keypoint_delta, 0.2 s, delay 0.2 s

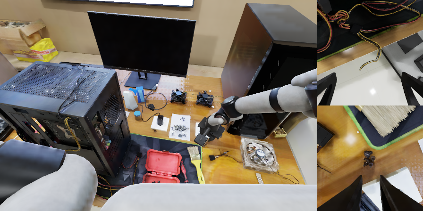R 232 643 408, 2 100 0, -75 1 66, 24. L -340 587 121, 29 86 41, 82 0 -58, 89. Base. Camera 678, 0 72 70, 100 0 0

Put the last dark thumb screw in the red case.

R490500496498501494491499511 L500500500504500497497500503 B500500500
